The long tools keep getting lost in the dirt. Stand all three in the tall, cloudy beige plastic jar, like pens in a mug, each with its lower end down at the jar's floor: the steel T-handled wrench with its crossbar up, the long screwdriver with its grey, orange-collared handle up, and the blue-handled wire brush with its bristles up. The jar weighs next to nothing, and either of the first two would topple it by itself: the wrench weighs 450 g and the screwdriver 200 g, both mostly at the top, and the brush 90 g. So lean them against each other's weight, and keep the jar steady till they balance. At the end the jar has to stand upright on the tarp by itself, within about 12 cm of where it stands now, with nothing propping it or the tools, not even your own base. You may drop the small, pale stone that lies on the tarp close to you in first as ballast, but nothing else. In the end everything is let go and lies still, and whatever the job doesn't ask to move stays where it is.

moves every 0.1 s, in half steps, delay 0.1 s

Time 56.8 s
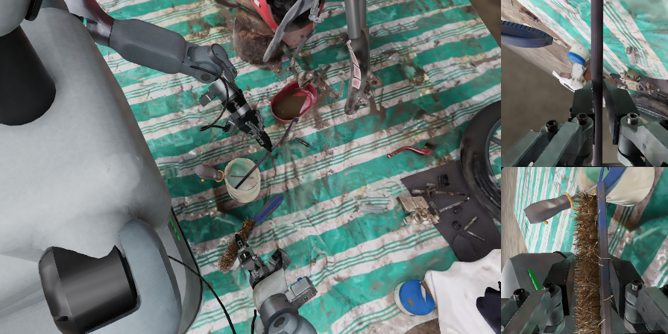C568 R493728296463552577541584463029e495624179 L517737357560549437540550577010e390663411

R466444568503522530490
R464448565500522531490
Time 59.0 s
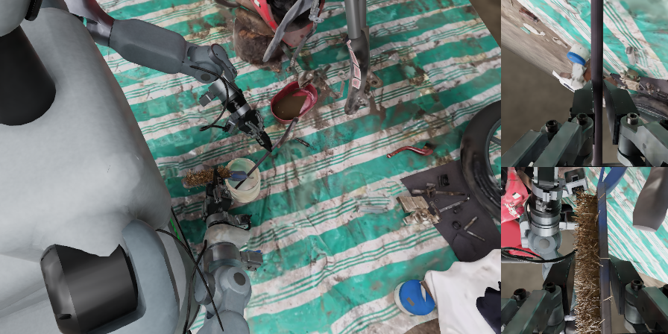C568 R478709328483532593445576464029e485638181 L517737357560549437540550577010e390663411

hold
R504528504
R510558507
R513560504
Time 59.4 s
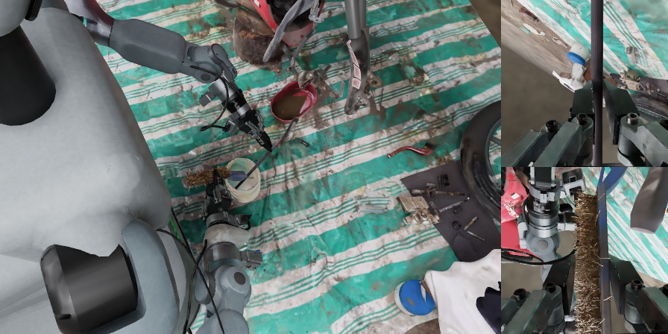C568 R479714329483531593445575465029e484641182 L517737357560549437540550577010e390663411

R513560504
R513566509
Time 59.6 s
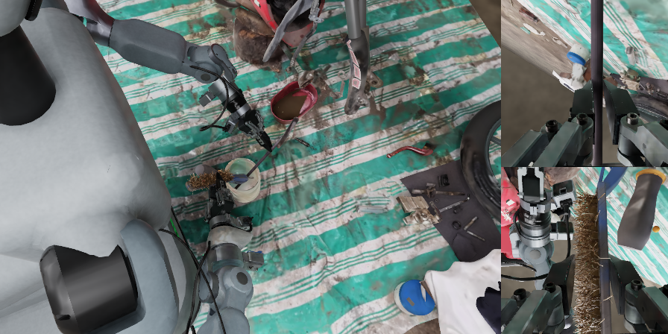C568 R480721330483532593445575464029e482647185 L517737357560549437540550577010e390663411

R513558506
R515558505
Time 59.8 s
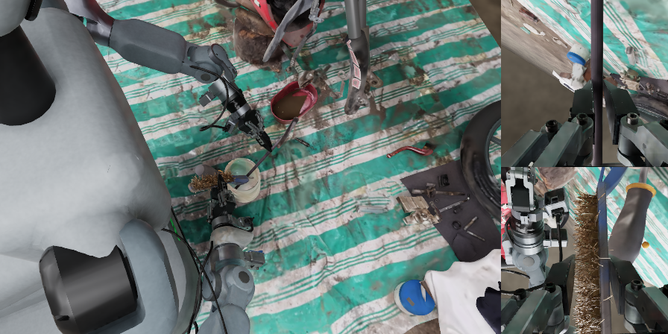C568 R481727331483532593445575464029e481651187 L517737357560549437540550577010e390663411

R513558509
R513556506
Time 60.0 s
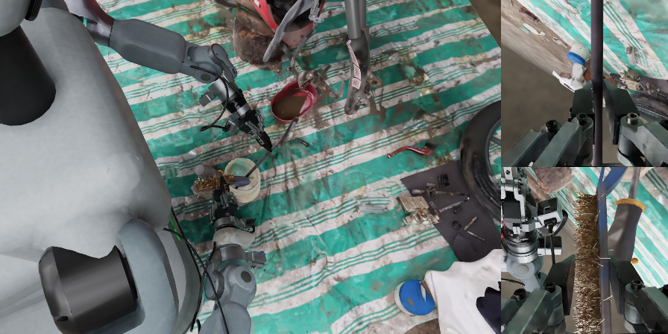C568 R482733331483532593445575464029e480655189 L517737357560549437540550577010e390663411

R510534503
R508526502
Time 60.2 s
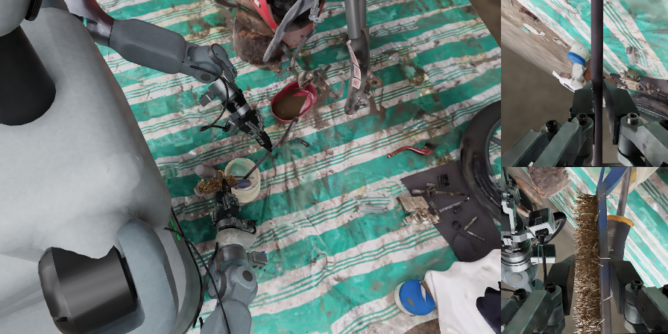C568 R482736331483532593445575464029e479656190 L517737357560549437540550577010e390663411

R506524505e513512513
R507526504e516512512
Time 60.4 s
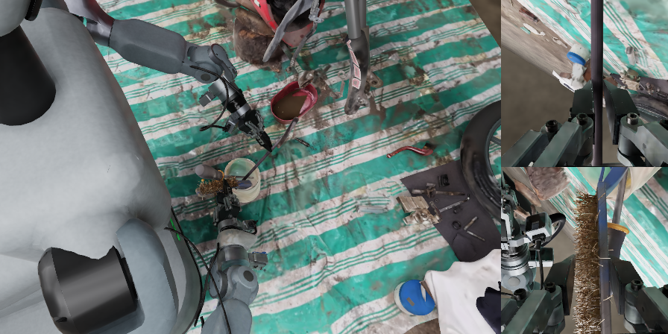C568 R482738332483532593445575464029e480658192 L517737357560549437540550577010e390663411

R507522504
R507518504
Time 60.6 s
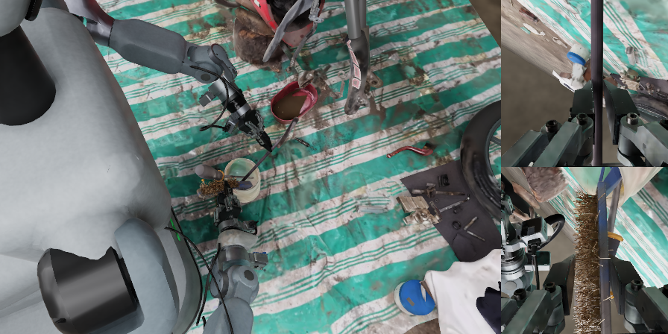C568 R483741332483532593445575464029e481659193 L517737357560549437540550577010e390663411

R505514503499500502490
R505514503
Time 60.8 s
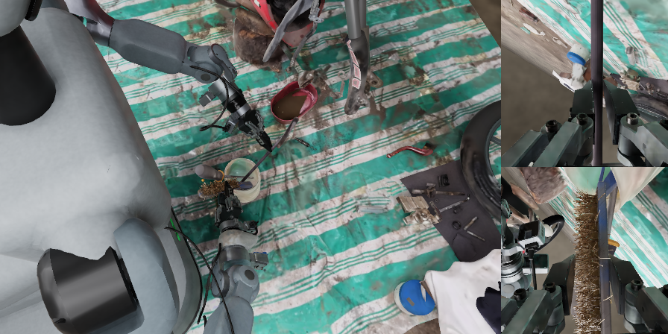C568 R483742332483532593444575464029e481660194 L517737357560549437540550577010e390663411

R503514504e518504509
R503514504e521502508
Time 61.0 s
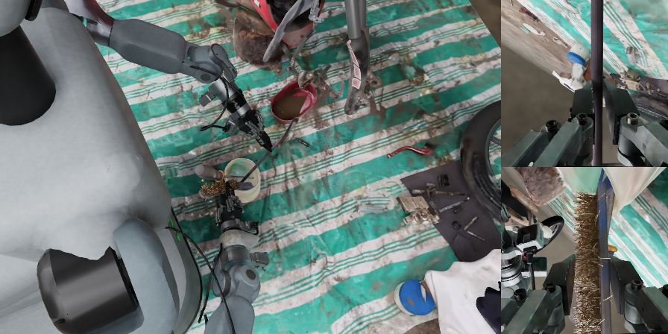C568 R483744333483532593444575464029e482660194 L517737357560549437540550577010e390663411

R504508500
R507504499
